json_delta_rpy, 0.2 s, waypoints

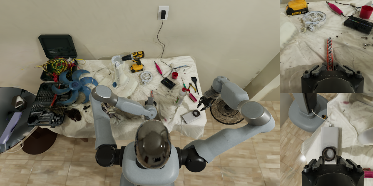R 396 -384 102, -13 21 -97, 87 50 -1, 29. L 518 -26 13, 70 -8 -71, -12 -99 0, 15. Camera -160 33 1273, 51 3 -86, 2 -100 -2

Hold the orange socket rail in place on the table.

{"right": {"grip": 0.28}, "left": {"position": {"x": -0.2, "y": -0.1, "z": 0.0}, "rotation": {"roll": -0.1, "pitch": 0.0, "yaw": -0.1}, "grip": 0.08}}
